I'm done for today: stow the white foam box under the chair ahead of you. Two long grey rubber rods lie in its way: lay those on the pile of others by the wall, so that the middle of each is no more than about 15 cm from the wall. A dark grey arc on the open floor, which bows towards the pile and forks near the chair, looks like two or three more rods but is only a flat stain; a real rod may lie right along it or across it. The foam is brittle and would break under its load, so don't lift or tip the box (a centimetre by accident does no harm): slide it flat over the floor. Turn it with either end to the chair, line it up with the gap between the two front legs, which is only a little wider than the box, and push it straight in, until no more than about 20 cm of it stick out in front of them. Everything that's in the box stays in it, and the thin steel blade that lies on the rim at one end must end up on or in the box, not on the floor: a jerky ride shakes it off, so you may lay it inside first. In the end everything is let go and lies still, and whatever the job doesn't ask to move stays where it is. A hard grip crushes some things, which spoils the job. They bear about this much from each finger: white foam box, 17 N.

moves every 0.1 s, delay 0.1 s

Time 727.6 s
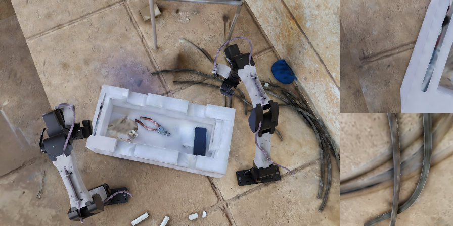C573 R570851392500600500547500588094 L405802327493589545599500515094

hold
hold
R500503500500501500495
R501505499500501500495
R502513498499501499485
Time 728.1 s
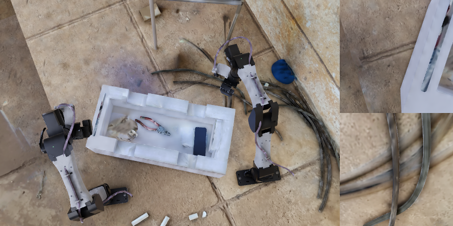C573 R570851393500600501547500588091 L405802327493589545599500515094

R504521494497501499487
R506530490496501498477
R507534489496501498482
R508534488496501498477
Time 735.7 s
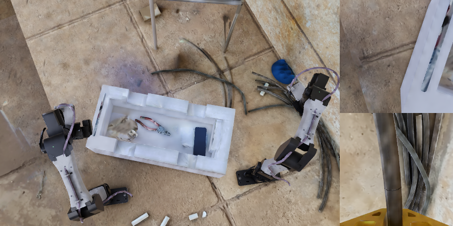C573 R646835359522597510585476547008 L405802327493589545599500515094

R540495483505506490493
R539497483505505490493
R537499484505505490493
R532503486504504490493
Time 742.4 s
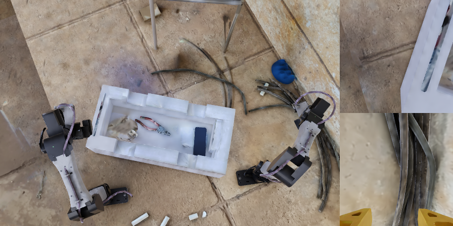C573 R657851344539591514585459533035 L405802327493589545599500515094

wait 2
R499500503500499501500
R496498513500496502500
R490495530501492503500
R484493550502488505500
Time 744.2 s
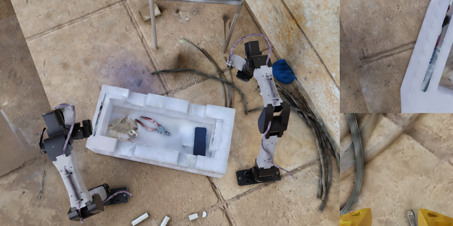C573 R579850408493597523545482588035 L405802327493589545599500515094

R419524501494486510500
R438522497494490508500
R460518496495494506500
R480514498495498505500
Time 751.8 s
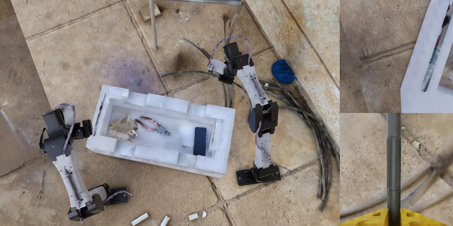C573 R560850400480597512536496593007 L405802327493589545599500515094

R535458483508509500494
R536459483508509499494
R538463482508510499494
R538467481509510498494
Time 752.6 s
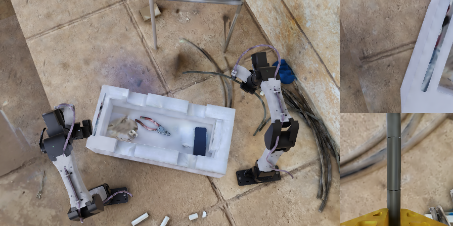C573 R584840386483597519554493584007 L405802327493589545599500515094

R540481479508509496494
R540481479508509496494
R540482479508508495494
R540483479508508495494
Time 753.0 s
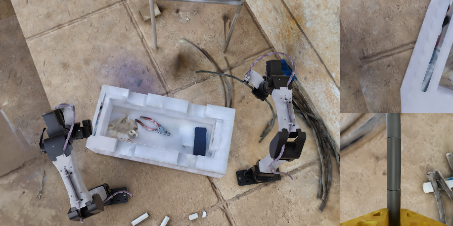C573 R597839379487597523564491577007 L405802327493589545599500515094

R540483480508508495494
R539483480508508495494
R539484480508507494494
R538484479508507494494
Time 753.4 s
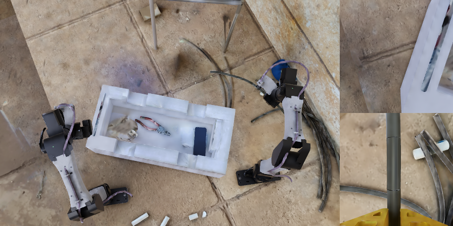C573 R611839373492596526572487569007 L405802327493589545599500515094

R538485479508507494494
R538485479507507493494
R538486479507507493494
R538486479507507493494
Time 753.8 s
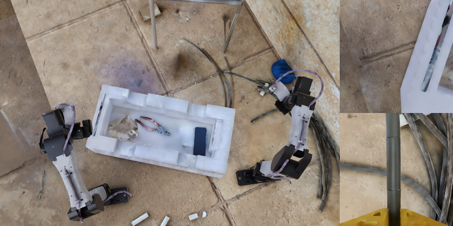C573 R624838366498595530578483560007 L405802327493589545599500515094

R538487479506507493494
R537487479506507493494
R536488479506506493494
R536488479506506493494
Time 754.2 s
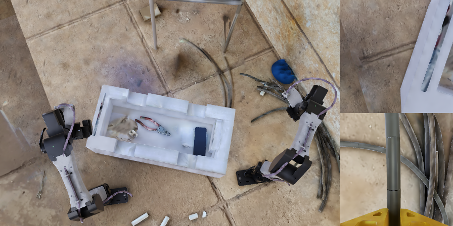C573 R637838358505594532584479550007 L405802327493589545599500515094

R535489480506506493494
R534490480506506493494
R533493480506506493494
R533495480506506493494
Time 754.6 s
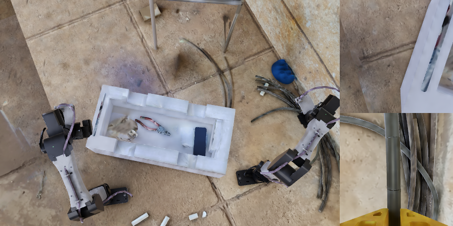C573 R651839351512593534588474540007 L405802327493589545599500515094

R532496481505505493494
R532497481505505493494
R531500482504505493494
R530505482503505494494
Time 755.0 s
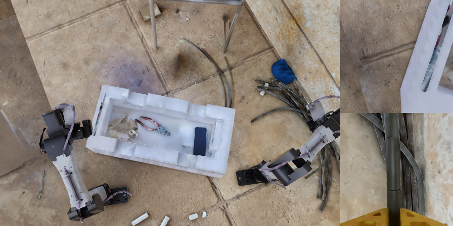C573 R663841344521591536590468530007 L405802327493589545599500515094

R526512485502504495494
R522517488502504496494
R514523492502502497494
R509526494
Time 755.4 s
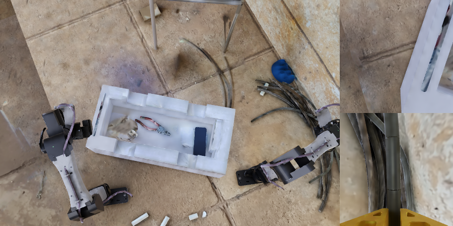C573 R672847339528589536590463523007 L405802327493589545599500515094

R503529497
R500528499
R499520501
R499516501
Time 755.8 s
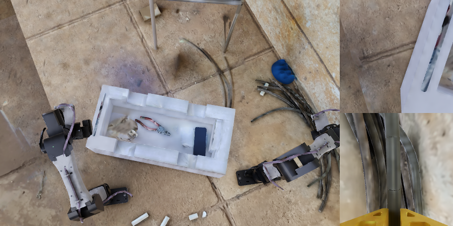C573 R674859338528589536590462522007 L405802327493589545599500515094

R500512501
R500510501
R500508500
R501503501
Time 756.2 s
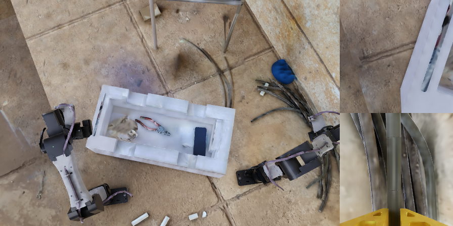C573 R674865338528589536590462522007 L405802327493589545599500515094

R500503501
R501503501
R501504501
R501504501
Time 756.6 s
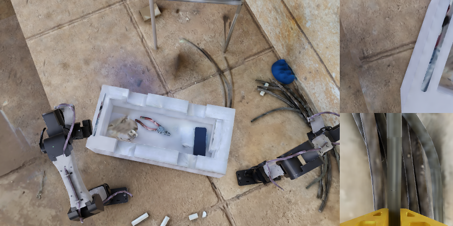C573 R674867338528589536590462522007 L405802327493589545599500515094

R501502500
R500501501
R500499501
R501497501
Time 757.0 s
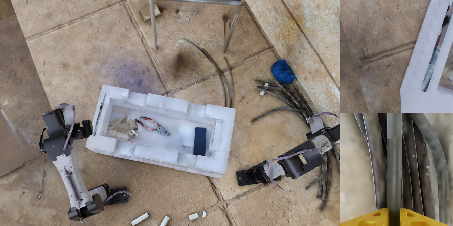C573 R674869338528589536590462522007 L405802327493589545599500515094

R501496501
R501496501
R501496501
R501496501
R501496501
R501496501
R501497501
R501497501
R501497501
R501497501
R501497500
R501498500
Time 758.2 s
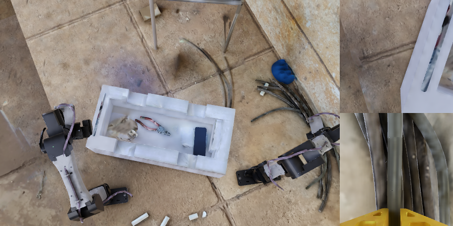C573 R673869338528589537590462523007 L405802327493589545599500515094

hold
hold
hold
R500500500500501500522
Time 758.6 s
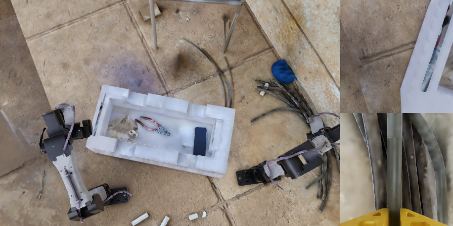C573 R674869338529588537589461523007 L405802327493589545599500515094

R500500500500501500522
R500500500500501500515
hold
hold
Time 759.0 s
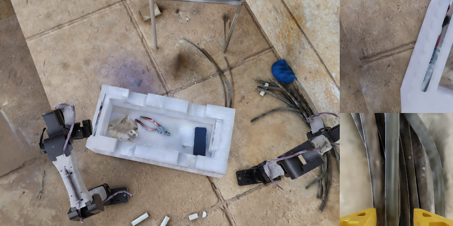C573 R674868338529588537589461522028 L405802327493589545599500515094

hold
R498499498
R497496497
R494489493
R491484490
R489479488499501500506
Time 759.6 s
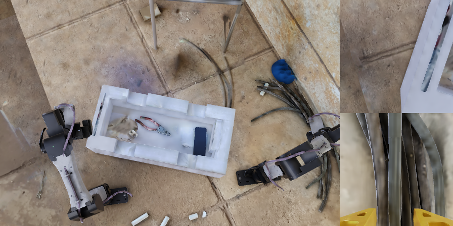C573 R672866337529588537589461522028 L405802327493589545599500515094

R487476487500500500506
R487474486500500500505
R488473486
R490475489
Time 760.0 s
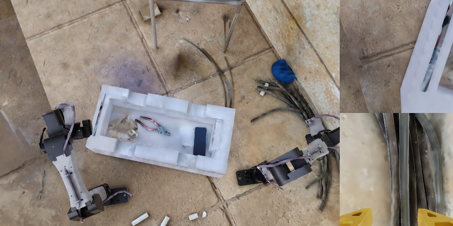C573 R667858332529589536590463521035 L405802327493589545599500515094

R493474492501498498500
R498478496501498497500
R502480499501498497500
R505484501501498497500
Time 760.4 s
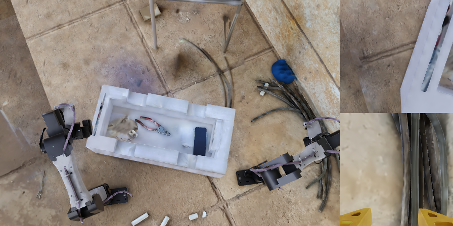C573 R663853328528589536591463521035 L405802327493589545599500515094

R506488502501498498500
R506489503
R506490503
R506490503
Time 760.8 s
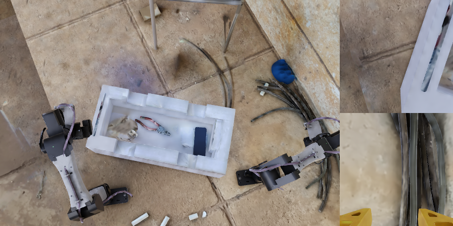C573 R663852328528589536590463521035 L405802327493589545599500515094

R506490503
R505493502
R502497501
hold
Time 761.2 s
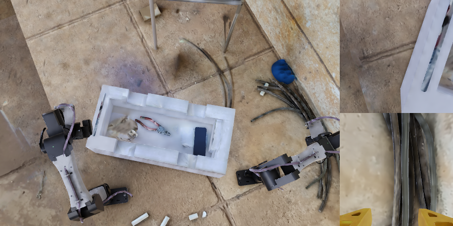C573 R664850328530588537589461522035 L405802327493589545599500515094

hold
hold
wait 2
R497502502499498500500
R495502503498497500500
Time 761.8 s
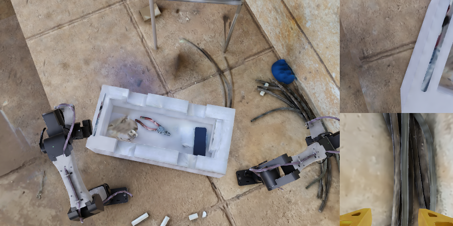C573 R664849328529588537589461522035 L405802327493589545599500515094

R488504507496491500505
R482505510495487499505
R475506514493481498500
R471507515491478498500
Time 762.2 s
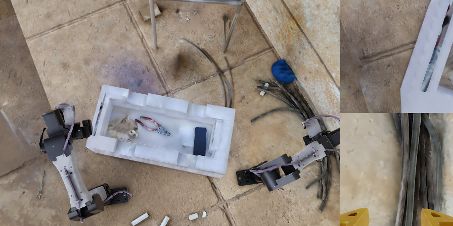C573 R661850331525589537587463531040 L405802327493589545599500515094

R469509515490477498500
R470509514490476497500
R470509513489476496506
R470510512489476496506
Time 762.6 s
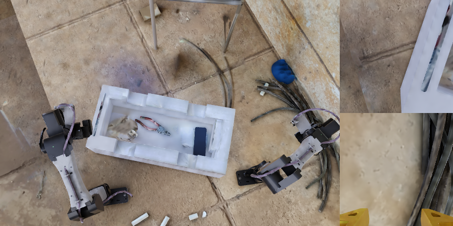C573 R650852337516592535576466555041 L405802327493589545599500515094

R471510512489477497505
R472511511489477497500
R472510512489477497500
R474508514490476496500
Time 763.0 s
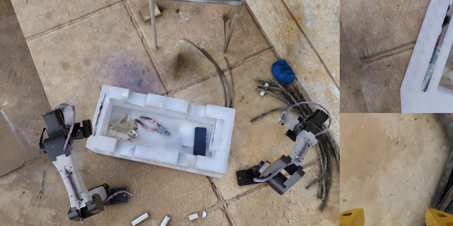C573 R639855341508595529559472576047 L405802327493589545599500515094

R474507515490476496500
R474507514490476496500
R474507514490477496506
R474508514491477495506
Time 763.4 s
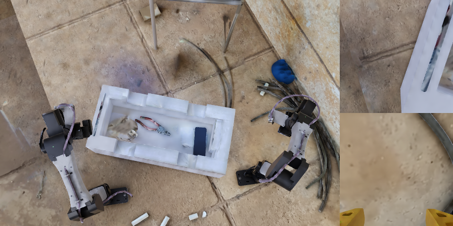C573 R629857347502598521536480591048 L405802327493589545599500515094

R474508514491477495505
R474508513490476496500
R475508513490476496500
R475508514491476496500
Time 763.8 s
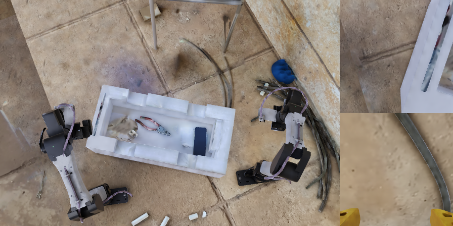C573 R620859352499599512511488599054 L405802327493589545599500515094

R475509513492477496500
R476510512492478496500
R479514510493482496500
R482518508495485496500
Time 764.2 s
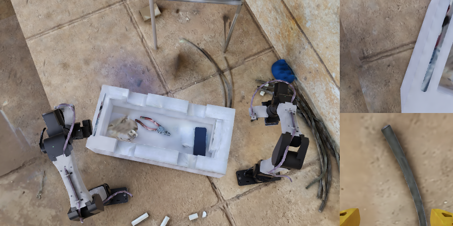C573 R610862357498600503487497599054 L405802327493589545599500515094

R487523506497490497500
R491527505498494497500
R493528500498497497500
R494529494496498497500
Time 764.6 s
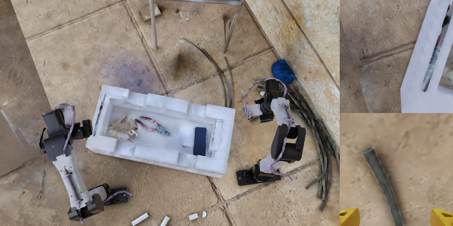C573 R606868362498600502478498598054 L405802327493589545599500515094

R495525491495499497500
R497522492495499497500
R497516496496500497500
R497513500496500497500
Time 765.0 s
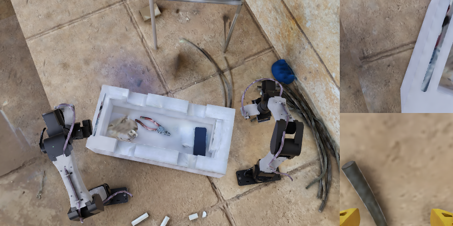C573 R605873363499600501476498597054 L405802327493589545599500515094

R497510506497500497500
R497505514499500497500
R497503517
R497502517
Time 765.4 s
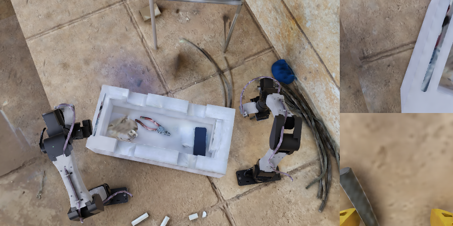C573 R604876367499600500476500597054 L405802327493589545599500515094

R497503514498500497500
R497503513498500498500
R497503511
R496503508
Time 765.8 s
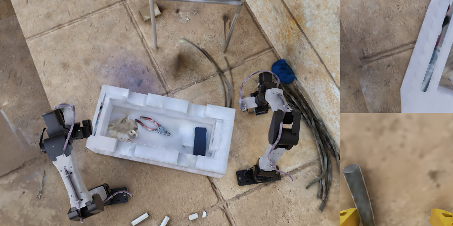C573 R603875373499600500476500597054 L405802327493589545599500515094

R496498503
R497495499498500497500
R498486497499501497508
R498479496499502498508
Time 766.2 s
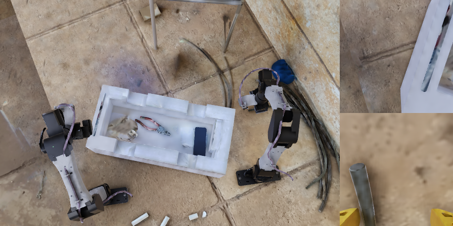C573 R603874374499600499477501597056 L405802327493589545599500515094

R497468498501504497512
R496459502503505497508
R496455505505506497512
R496458506505507497509
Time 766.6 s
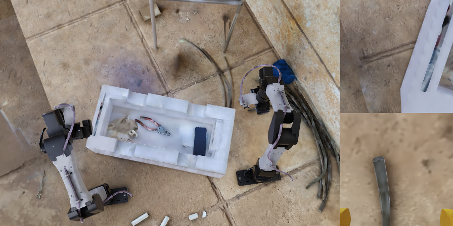C573 R602866373499600494480505598071 L405802327493589545599500515094

R496469504504506497507
R497477502503505497500
R497485500503503497500
R498489500503502497500
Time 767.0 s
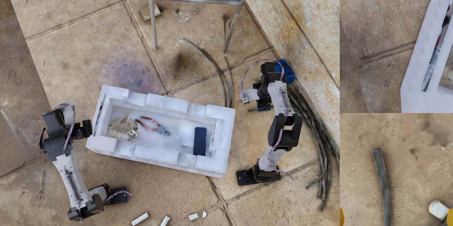C573 R602858374499600496486504599080 L405802327493589545599500515094

R498491500503501497500
R499492500503500497500
R499492500503500498500
R499492500503500498500
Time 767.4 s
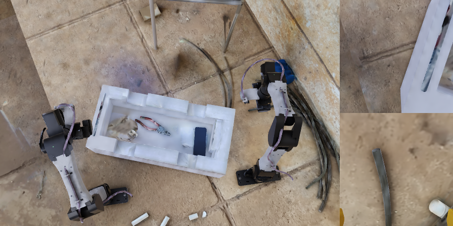C573 R602857374499600496487503599080 L405802327493589545599500515094

R499493500502500498500
R499497499
hold
hold
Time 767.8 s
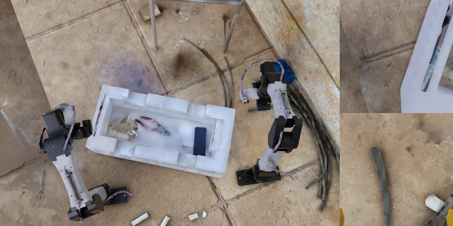C573 R601855374501600499487501599080 L405802327493589545599500515094

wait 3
R498498499 L501501499
R497495499500500501500 L501502497
R493488499502501503500 L503505493500501500491
R489480501504502504500 L505507490500501500491
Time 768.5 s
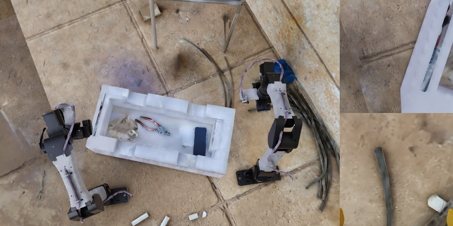C573 R601855373501600498487502599080 L405802327493589545599500515091

R483471502505503507500 L508508485500502500486
R479465504506504509500 L510508483501503501490
R476462504507505511500 L511511481501503501486
R474461504507506512500 L511512481501504501490
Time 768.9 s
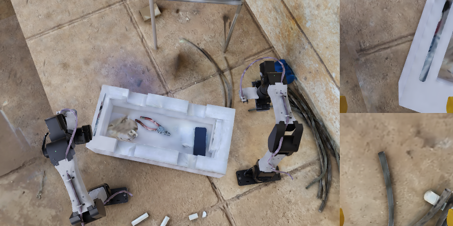C573 R597846373497600502489498599080 L407806322494590544599499515073

R472462503507506512500 L512512481500504500485
R472462503507506512500 L512512482500505500489
R469467501505506512500 L512513483500505500485
R467470500504505511500 L513514482500506500489
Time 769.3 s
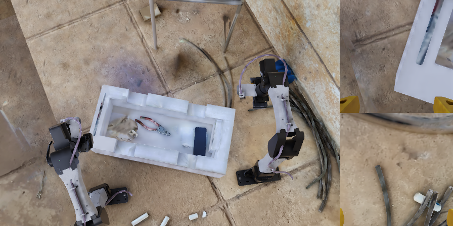C573 R590834373489599509495490599080 L410810316494590543599500514053

R463478498502505511500 L514513483500506500485
R460484497501505510500 L514513483500506500489
R457490496499506509500 L514514483500505500485
R455493495498506509500 L513514482500505500489
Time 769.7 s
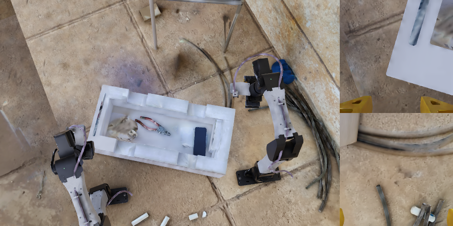C573 R579827371482598512499487599080 L413814310496590543599500511033

R455495494497506508500 L513514481500505500485
R455496495497507508500 L512515481500505500489
R454497497498507508500 L512516482499505500488
R454498498497507508500 L512517484499505500493
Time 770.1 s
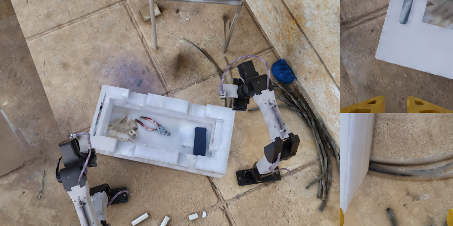C573 R565826368478597511502489599080 L417818304496590544600500508013

R454500497496507508500 L512519487498504500495
R453501498496506508500 L510520489498503500500
R453505498494506507500 L508521494
R453507498494506507500 L506521498
